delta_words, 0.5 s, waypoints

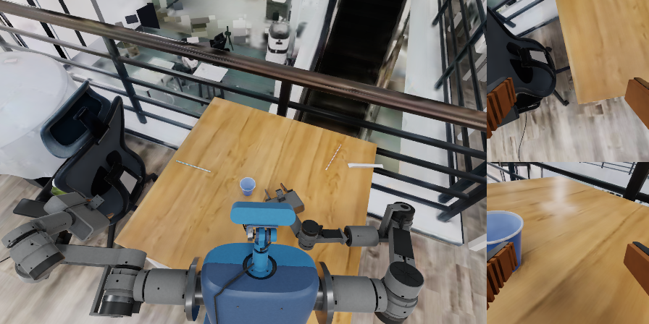R 134 1019 555, -31 29 91, 93 -11 35, 68. L -446 746 340, 0 82 57, 76 37 -54, 68. Camera 1138, 0 82 57, 100 0 0

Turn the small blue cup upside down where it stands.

R left 76 down 36 near 23 tipaway 1 ccw 11 tipleft 7 L tipaway 0
